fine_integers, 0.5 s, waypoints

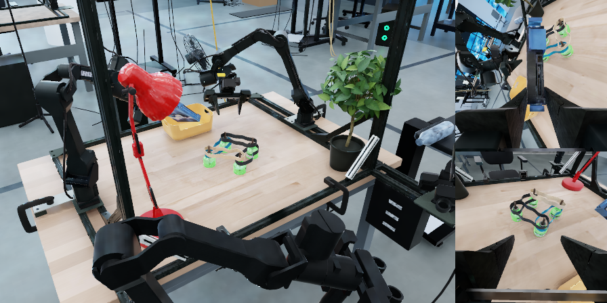R 108 -145 123, -70 36 -61, 40 91 8, 78. L 155 128 204, -17 -82 -55, -48 56 -68, 25. Camera -1011 598 784, 71 -46 -53, -55 -83 -1
10789,-14490,12267,-4169,-22097,-3111,7829,15523,12768,20431,5149,-24167,12156,2542

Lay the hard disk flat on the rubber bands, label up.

13004,-16015,12511,-5683,-20746,-3172,7948,13448,10383,20607,3488,-23805,13196,0
